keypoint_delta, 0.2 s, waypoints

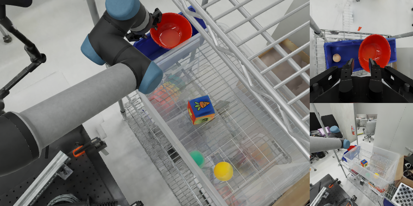R -19 812 591, 21 90 38, 78 -39 49, 35. Camera 1080, 0 93 38, 100 0 0

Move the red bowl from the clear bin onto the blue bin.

done
